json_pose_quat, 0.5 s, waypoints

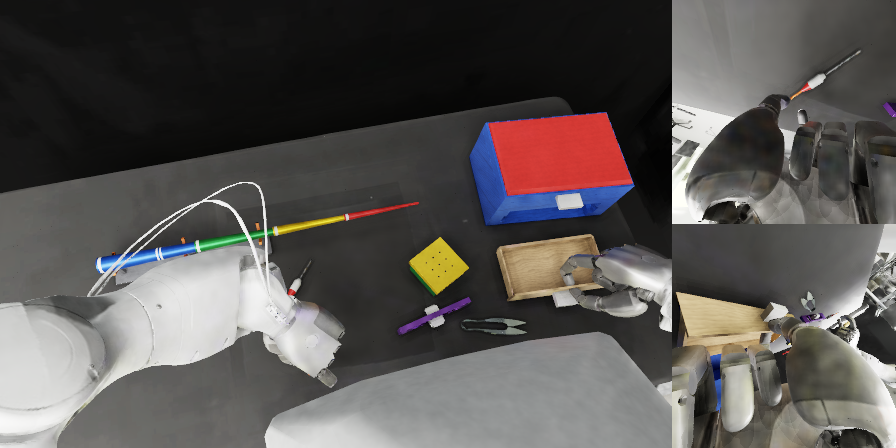R 342 -386 44, 6 50 -86, -99 11 -1, 2, tips -35 -90 191, -34 -97 190, -19 -77 100, 0 -79 94, 19 -84 81. L 305 72 45, 0 0 -100, -52 -86 0, 26, tips -43 81 196, -40 112 196, -17 76 101, 2 78 95, 22 81 85. Camera 191 52 875, 38 -8 -92, -20 -98 0
{"right": {"position": [0.342, -0.386, 0.044], "rotation": [0.198, -0.644, 0.719, 0.173], "gripper": 0.002, "thumb": [-0.035, -0.090, 0.191], "index": [-0.034, -0.097, 0.190], "middle": [-0.019, -0.077, 0.100], "ring": [0.000, -0.079, 0.094], "little": [0.019, -0.084, 0.081]}, "left": {"position": [0.305, 0.072, 0.045], "rotation": [0.002, -0.963, 0.268, 0.002], "gripper": 0.026, "thumb": [-0.043, 0.081, 0.196], "index": [-0.040, 0.112, 0.196], "middle": [-0.017, 0.076, 0.101], "ring": [0.002, 0.078, 0.095], "little": [0.022, 0.081, 0.085]}}

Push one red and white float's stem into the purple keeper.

{"right": {"position": [0.342, -0.386, 0.043], "rotation": [0.198, -0.644, 0.719, 0.174], "gripper": 0.021, "thumb": [-0.039, -0.082, 0.195], "index": [-0.036, -0.105, 0.194]}, "left": {"position": [0.302, 0.072, 0.041], "rotation": [0.002, -0.962, 0.273, 0.003], "gripper": 0.028, "thumb": [-0.043, 0.081, 0.195], "index": [-0.040, 0.111, 0.195]}}
